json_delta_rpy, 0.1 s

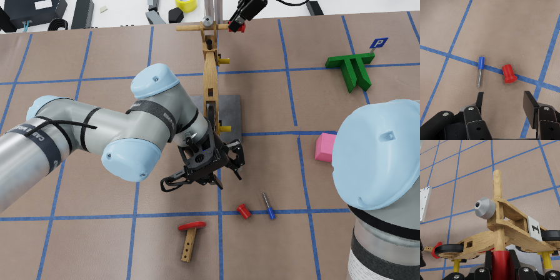R 683 -54 322, -32 62 -72, 91 -1 -42, 22. L 363 -30 155, -34 -41 -85, -34 89 -29, 47. Camera 179 -17 801, 41 4 -91, -2 -100 -6

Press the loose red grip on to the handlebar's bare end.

{"right": {"grip": 0.00}, "left": {"position": {"x": -5.0, "y": -3.9, "z": -13.0}, "rotation": {"roll": 2.3, "pitch": 1.2, "yaw": 2.5}}}
